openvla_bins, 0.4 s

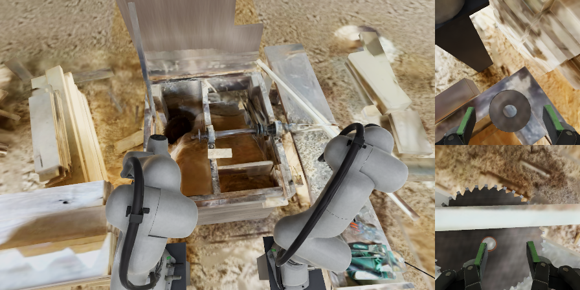R 747 73 1321, 26 40 88, 57 67 -48, 57. L -323 246 1192, -22 82 53, -90 -38 21, 90. Camera 1230, -1 -49 -87

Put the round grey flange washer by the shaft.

128 128 128 128 128 128 163 128 131 131 127 122 123 253
